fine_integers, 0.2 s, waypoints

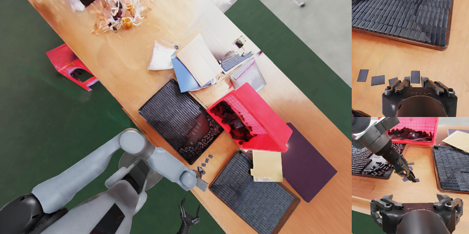R 299 -329 105, 78 22 -59, 26 -96 -1, 103. L 453 -293 13, 21 -51 -83, -92 -38 0, 25. Camera 516 109 829, 7 6 -100, 76 -65 1
29929,-32896,10539,-26708,-3508,-13477,10320,45342,-29329,1262,22761,-15232,6859,2507

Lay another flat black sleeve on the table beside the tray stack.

29929,-32896,10539,-26708,-3508,-13477,10320,45137,-29309,2393,22682,-15119,6889,4466
